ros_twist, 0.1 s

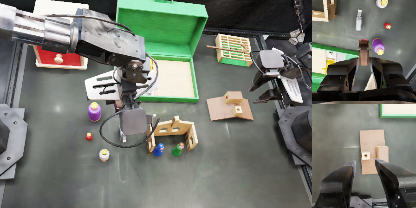R 67 -221 151, 0 34 -94, 100 1 0, 32. L 56 146 144, 14 4 -99, -20 98 1, 18. Camera -260 191 700, 46 -21 -86, -10 -98 19

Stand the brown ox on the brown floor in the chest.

right_twist: {linear: {x: 0.000, y: 0.000, z: 0.000}, angular: {x: 0.00, y: 0.00, z: 0.00}}
right_gripper: {position: 0.032}
left_twist: {linear: {x: 0.092, y: -0.007, z: -0.001}, angular: {x: 0.04, y: -0.04, z: -0.21}}
left_gripper: {position: 0.003}
